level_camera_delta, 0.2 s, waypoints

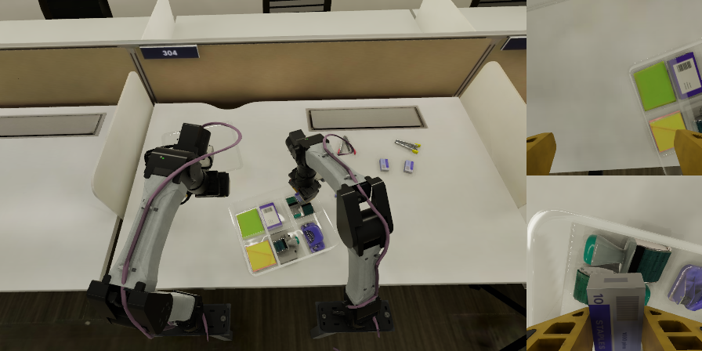R 113 828 451, 1 100 -3, 58 -3 -82, 28. L -162 655 375, 4 94 33, 100 -4 0, 76. Camera 915, -2 84 54, 100 2 0

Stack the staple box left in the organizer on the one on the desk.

R530485507503485502495 L521524504494490501499
